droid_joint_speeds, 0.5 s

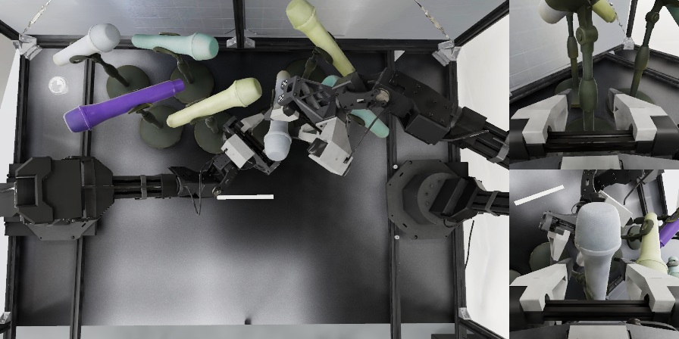R joints -33 -8 16 29 55 -113, 142 -73 274, -10 64 -76, 37 73 57, 62. L joints 5 31 20 -52 -55 30, 182 -76 129, 70 -70 -13, -71 -71 1, 48. Camera 4 -14 927, 8 -1 -100, 0 -100 1

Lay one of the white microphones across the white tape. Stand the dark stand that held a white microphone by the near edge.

[0.00, 0.00, 0.00, 0.01, -0.02, -0.01, 1.00, 0.00, 0.01, -0.02, -0.01, 0.00, 0.01, 1.00]
